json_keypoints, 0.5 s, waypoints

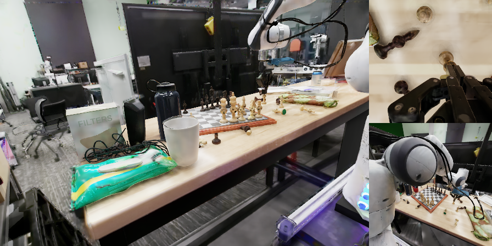R 544 -308 87, 1 0 -100, -1 100 0, 7. Camera -70 582 273, 82 -48 -31, -53 -84 -9
{"arm": {"points": [542.7, -307.4, 207.0, 544.6, -321.4, 87.0, 544.3, -294.1, 87.0]}}

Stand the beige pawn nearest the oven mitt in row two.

{"arm": {"points": [543.3, -307.8, 235.3, 543.1, -317.3, 115.3, 542.9, -297.3, 115.4]}}
